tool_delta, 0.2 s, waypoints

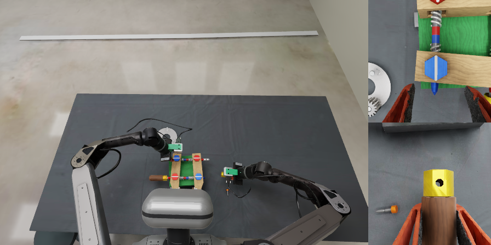R 222 1106 308, -49 85 17, 10 -14 98, 29. L -80 1021 390, 34 94 0, -1 0 -100, 49. Camera 1212, -1 87 50, 100 2 0

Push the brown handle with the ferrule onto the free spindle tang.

R507516502500501497471 L500500500500500500501
